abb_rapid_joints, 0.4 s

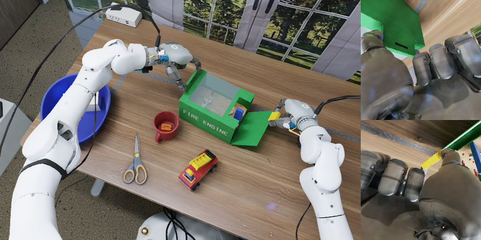R joints -28 -30 -32 -93 -40 -22 37, 676 -116 113, 7 24 -97, -98 21 -2, 36, tips -59 -139 234, -55 -185 235, -23 -142 136, -2 -144 133, 17 -151 126. L joints 2 39 45 -50 27 -38 -28, 692 202 154, -1 -17 -98, 98 -18 2, 68, tips -86 126 221, -89 208 222, -45 148 126, -24 150 123, -4 157 116. Camera 111 14 1034, 43 16 -89, 35 -94 0
T_ROB_R: MoveAbsJ [-27.5,-30.1,-31.8,-92.8,-40.1,-21.9,37.0], vmax, fine, tool0;
T_ROB_R: g_MoveTo 36.1;
T_ROB_R: Set_thumb [-58.8,-138.6,234.2];
T_ROB_R: Set_index [-55.3,-185.1,235.5];
T_ROB_R: Set_middle [-23.0,-142.2,136.1];
T_ROB_R: Set_ring [-2.2,-144.1,132.9];
T_ROB_R: Set_little [17.2,-150.5,125.6];
T_ROB_L: MoveAbsJ [1.9,38.8,45.3,-49.7,26.6,-38.2,-28.5], vmax, fine, tool0;
T_ROB_L: g_MoveTo 67.9;
T_ROB_L: Set_thumb [-86.3,125.5,221.1];
T_ROB_L: Set_index [-89.0,207.9,221.6];
T_ROB_L: Set_middle [-44.9,147.8,125.6];
T_ROB_L: Set_ring [-24.0,150.4,123.2];
T_ROB_L: Set_little [-4.4,157.0,116.0];

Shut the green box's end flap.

T_ROB_R: MoveAbsJ [-21.9,-24.6,-36.9,-92.3,-44.6,-28.0,41.1], vmax, fine, tool0;
T_ROB_R: g_MoveTo 0.0;
T_ROB_R: Set_index [-55.3,-185.0,235.5];
T_ROB_L: MoveAbsJ [1.7,38.6,45.3,-49.1,26.7,-38.2,-28.3], vmax, fine, tool0;
T_ROB_L: g_MoveTo 23.9;
T_ROB_L: Set_thumb [-86.2,125.5,221.1];
T_ROB_L: Set_index [-89.0,207.8,221.6];
T_ROB_L: Set_little [-4.5,157.1,115.9];
